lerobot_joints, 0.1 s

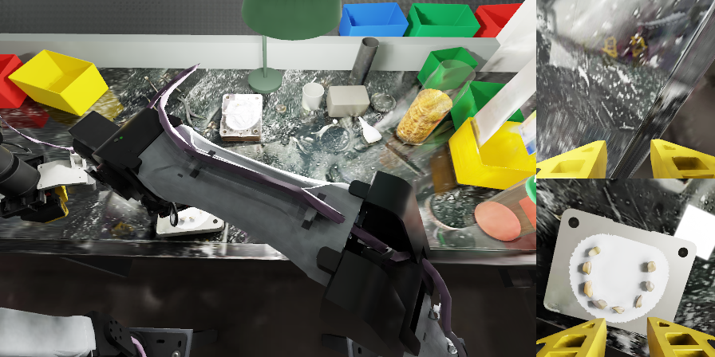R joints 62 128 119 -67 12 36, 260 167 118, 29 12 -95, 42 -91 1, 25. L joints 33 96 73 -68 0 98, 245 415 101, -1 0 -100, -90 -43 1, 25. Camera 56 -1 559, 49 2 -87, 3 -100 -1
{"right_j1.pos": 61.7, "right_j2.pos": 128.3, "right_j3.pos": 119.3, "right_j4.pos": -67.0, "right_j5.pos": 11.6, "right_j6.pos": 35.7, "right_grip.pos": 26, "left_j1.pos": 33.4, "left_j2.pos": 96.3, "left_j3.pos": 73.3, "left_j4.pos": -67.7, "left_j5.pos": -0.3, "left_j6.pos": 97.8, "left_grip.pos": 27}

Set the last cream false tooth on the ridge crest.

{"right_j1.pos": 61.3, "right_j2.pos": 126.8, "right_j3.pos": 119.7, "right_j4.pos": -67.4, "right_j5.pos": 12.4, "right_j6.pos": 36.2, "right_grip.pos": 27, "left_j1.pos": 33.4, "left_j2.pos": 96.3, "left_j3.pos": 73.3, "left_j4.pos": -67.7, "left_j5.pos": -0.3, "left_j6.pos": 97.8, "left_grip.pos": 27}
